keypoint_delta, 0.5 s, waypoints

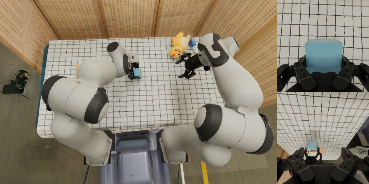R 255 906 447, -65 75 -6, 10 0 -99, 85. L -14 1045 493, 33 94 0, 7 -3 -100, 69. Camera 1170, 1 95 32, 100 -1 0

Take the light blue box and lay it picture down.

R500500500500500505501500496 L550534528420516542423511462
